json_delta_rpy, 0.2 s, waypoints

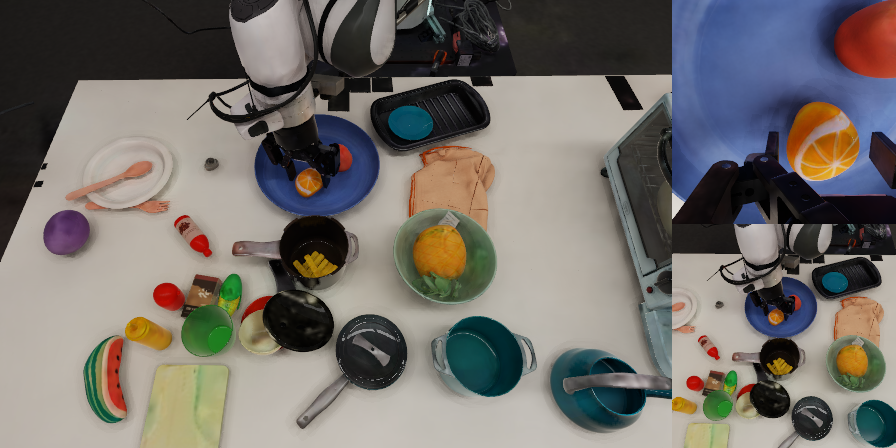R 557 -220 37, 10 13 -99, 34 93 16, 68. Camera 976 -170 661, -45 0 -89, 0 100 0

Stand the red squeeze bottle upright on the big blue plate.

{"arm": {"position": {"x": -25.1, "y": -2.4, "z": 59.7}, "rotation": {"roll": 0.2, "pitch": 1.1, "yaw": -0.2}}}
